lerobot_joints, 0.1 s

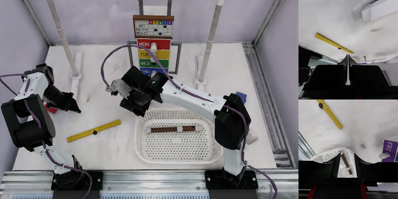R joints 55 109 95 -47 -4 -18, 259 60 146, 22 43 -87, 95 -31 9, 45. L joints 18 99 71 -65 11 -54, 279 333 91, 1 -19 -98, 95 -30 7, 0. Camera -175 0 944, 51 2 -86, 0 -100 -2
{"right_j1.pos": 55.0, "right_j2.pos": 109.0, "right_j3.pos": 95.1, "right_j4.pos": -47.0, "right_j5.pos": -3.8, "right_j6.pos": -18.0, "right_grip.pos": 51, "left_j1.pos": 18.0, "left_j2.pos": 98.8, "left_j3.pos": 71.3, "left_j4.pos": -65.2, "left_j5.pos": 11.0, "left_j6.pos": -53.6, "left_grip.pos": 0}

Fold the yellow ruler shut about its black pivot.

{"right_j1.pos": 55.5, "right_j2.pos": 113.2, "right_j3.pos": 99.6, "right_j4.pos": -45.2, "right_j5.pos": -9.4, "right_j6.pos": -24.6, "right_grip.pos": 51, "left_j1.pos": 18.7, "left_j2.pos": 100.4, "left_j3.pos": 72.6, "left_j4.pos": -68.5, "left_j5.pos": 9.7, "left_j6.pos": -54.6, "left_grip.pos": 0}
